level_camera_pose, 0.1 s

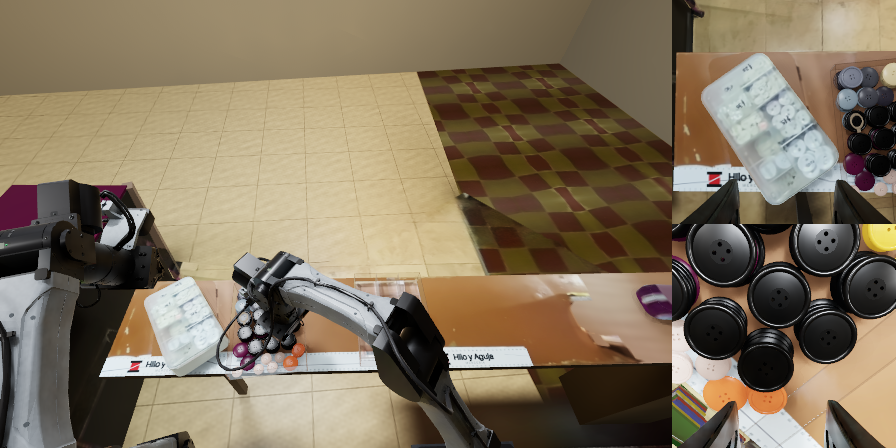R -104 730 316, -4 100 7, 59 -3 81, 41. L -337 511 322, -2 89 46, 100 1 3, 43. Camera 815, 1 76 65, 100 -1 0
R474682329496600507559497581041 L416628331498589546600501503043

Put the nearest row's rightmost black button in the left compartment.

R475685327496600503557500582041 L416628331498589546600501503042
